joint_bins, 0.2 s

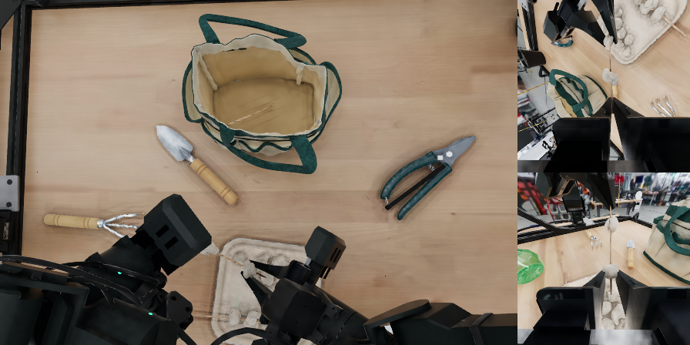R joints 19 120 66 21 43 24, -51 55 85, 45 79 -41, 87 -49 1, 13. L joints -15 85 65 -53 -28 43, -4 139 155, 38 -37 -85, -48 70 -52, 1. Camera 4 -1 706, 12 8 -99, 0 -100 -8

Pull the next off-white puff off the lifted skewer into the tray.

132 128 120 133 131 131 21 128 128 128 128 128 128 0
